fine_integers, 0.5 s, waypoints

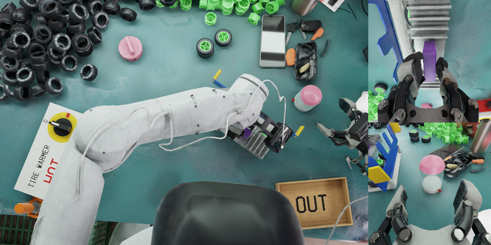R 433 -343 81, 64 75 -17, 76 -65 0, 88. L 368 -104 104, -8 -11 -99, -85 53 1, 22. Camera 167 31 1299, 17 1 -99, 7 -100 0
43323,-34339,8120,-18718,-8642,-15744,8830,36792,-10402,10362,14676,-26339,901,2169

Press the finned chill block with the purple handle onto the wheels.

43317,-34347,8109,-18721,-8652,-15748,8892,38343,-11358,9100,14569,-26426,950,0
